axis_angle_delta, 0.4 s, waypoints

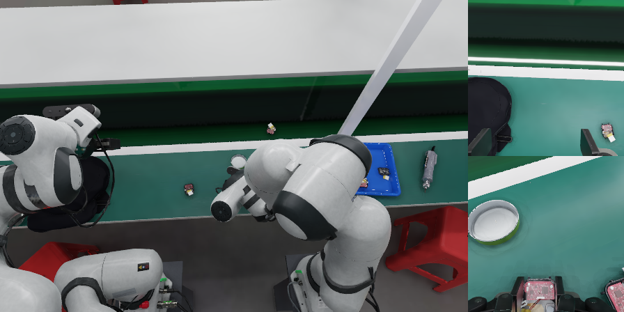R 366 -73 14, 57 -28 -77, -44 -90 0, 36. L 347 371 386, 46 2 -89, 4 -100 0, 90. Camera -99 6 1113, 48 -3 -88, -6 -100 1

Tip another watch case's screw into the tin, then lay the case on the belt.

right position: 0.1 0.0 3.6; rotation: 0.01 -0.01 -1.00 1.4; gripper: 2.0
